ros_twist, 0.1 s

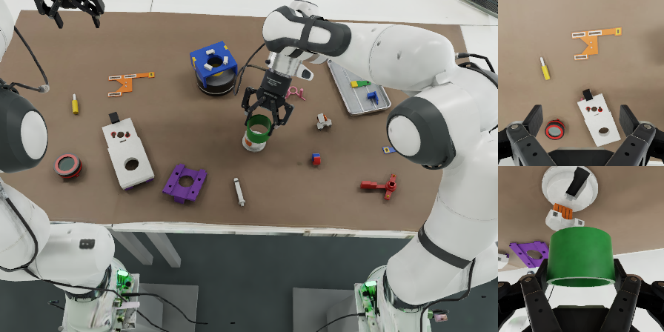R 395 -19 105, -63 31 -72, -42 -91 -2, 70. L 554 443 306, -4 1 -100, 7 -100 -1, 88. Camera -181 9 1031, 44 0 -90, 3 -100 2

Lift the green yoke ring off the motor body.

right_twist: {linear: {x: -0.094, y: -0.082, z: -0.058}, angular: {x: 0.03, y: 0.03, z: -0.01}}
right_gripper: {position: 0.030}
left_twist: {linear: {x: 0.000, y: 0.000, z: 0.000}, angular: {x: 0.00, y: 0.00, z: 0.00}}
left_gripper: {position: 0.088}
